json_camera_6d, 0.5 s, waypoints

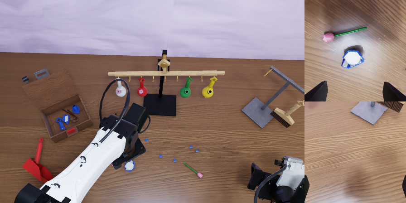R 347 203 654, 15 -37 92, 98 20 -8, 96. L -83 181 742, -3 46 89, 85 -46 27, 62. Camera 849, 2 -47 -88
{"right": {"position": [0.347, 0.203, 0.654], "rotation": [0.150, -0.907, -0.393, 0.977, 0.197, -0.082], "gripper": 0.096}, "left": {"position": [-0.083, 0.181, 0.742], "rotation": [-0.530, -0.762, 0.372, 0.847, -0.459, 0.266], "gripper": 0.062}}

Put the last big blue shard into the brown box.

{"right": {"position": [0.347, 0.203, 0.654], "rotation": [0.152, -0.908, -0.391, 0.977, 0.198, -0.080], "gripper": 0.096}, "left": {"position": [-0.083, 0.202, 0.754], "rotation": [-0.543, -0.739, 0.400, 0.840, -0.466, 0.279], "gripper": 0.063}}
